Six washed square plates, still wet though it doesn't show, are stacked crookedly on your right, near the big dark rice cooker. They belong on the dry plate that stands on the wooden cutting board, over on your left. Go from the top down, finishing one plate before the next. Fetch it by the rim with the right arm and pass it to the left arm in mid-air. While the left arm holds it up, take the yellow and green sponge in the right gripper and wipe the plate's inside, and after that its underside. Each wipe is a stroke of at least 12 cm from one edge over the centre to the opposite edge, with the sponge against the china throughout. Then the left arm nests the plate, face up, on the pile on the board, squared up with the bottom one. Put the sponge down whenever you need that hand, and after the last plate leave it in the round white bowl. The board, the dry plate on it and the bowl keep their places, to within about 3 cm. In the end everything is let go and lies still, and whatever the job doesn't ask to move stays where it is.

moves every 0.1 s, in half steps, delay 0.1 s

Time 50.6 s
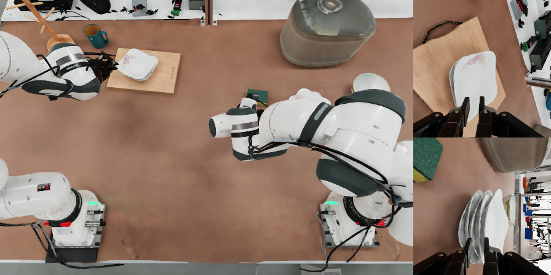C569 R580737369585539535538408509020e575617292 L398723421540567562541426554011e370597307

L462544536504530490500
L448564548504538486500
L440580556504542484500
L442584564504540486500
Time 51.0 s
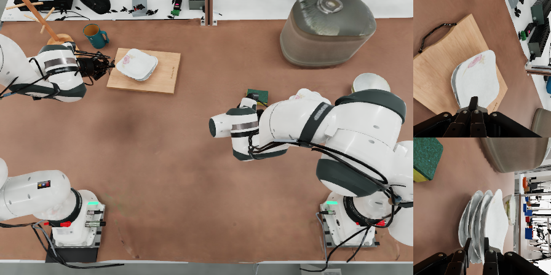C569 R580737369585539535538408509020e575617292 L392727423554564554548423543000e364600312

L450584572504538486500
L476574564504528490500
L498562554504518492500
L520548540504510494500
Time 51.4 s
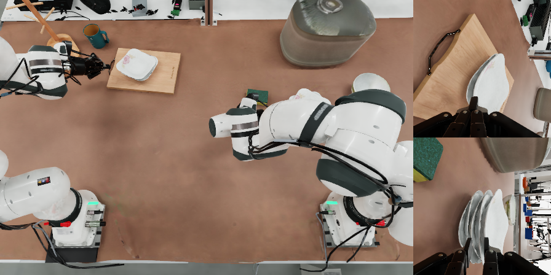C569 R580737369585539535538408509020e575617292 L386735429566561545550421535000e357606322

L532536528504506496500
L532530522504506500500
L530530522506504500500
L524532524506502500500
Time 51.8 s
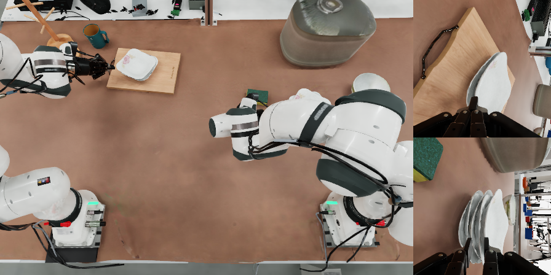C569 R580737369585539535538408509020e575617292 L390738429568560542549420534000e356610325

L520536528
L518538530506498502500
L516540532506498502500
L514536534506498502500
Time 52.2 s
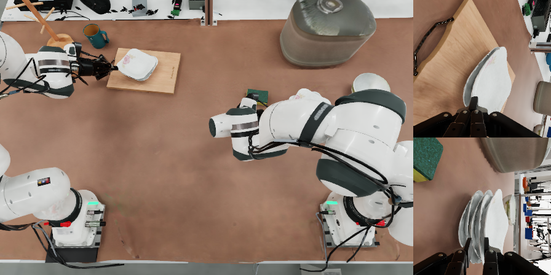C569 R580737369585539535538408509020e575617292 L393739429569560541550420534000e357610326

L510534532506496500500
L506530532508496500500
L502528530508496500500
L500526530508496502500
